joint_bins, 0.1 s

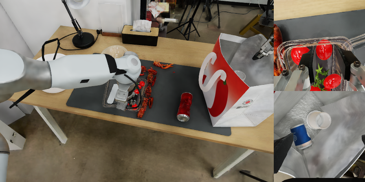R joints 70 68 -129 38 70 -26 -74, 702 -359 337, 33 4 -94, 81 -52 26, 98. L joints -45 -69 95 -78 5 -38 60, 563 114 27, 10 8 -99, 4 100 8, 28. Camera 136 -28 753, 58 12 -80, 20 -98 0

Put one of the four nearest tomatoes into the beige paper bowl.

128 128 128 128 128 128 128 255 128 128 128 128 127 129 129 60
